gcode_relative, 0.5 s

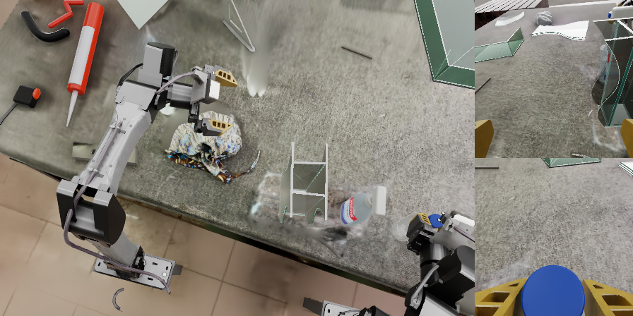R 271 -376 188, 85 -13 -51, -16 -99 -1, 36. L 403 139 282, 17 -95 -26, -98 -15 -9, 93. Camera 52 34 1051, 29 7 -96, 24 -97 0

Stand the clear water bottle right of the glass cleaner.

T1 G91 G1 X0.1 Y-0.1 Z-0.3 A-0.1 B0.1 C0.1 S0.3
T2 G91 G1 X0.0 Y0.0 Z0.0 A0.0 B0.0 C0.0 S94.0
